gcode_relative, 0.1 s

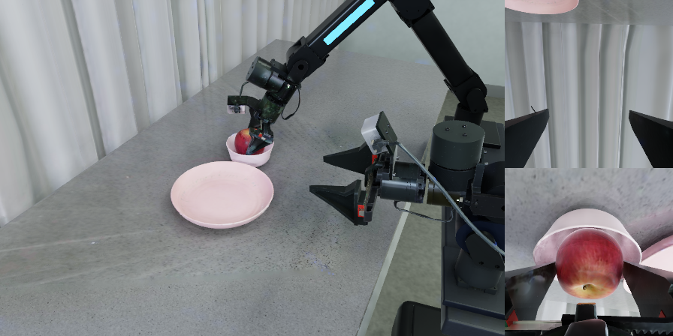R 493 -77 50, 44 17 -88, -35 94 0, 80. L 246 249 235, 99 -2 -13, 2 100 0, 85. Camera 161 795 628, 29 -77 -57, -94 -35 0

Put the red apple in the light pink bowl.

T1 G91 G1 X-0.2 Y0.0 Z-0.5 A0.1 B0.0 C-0.2 S65.7
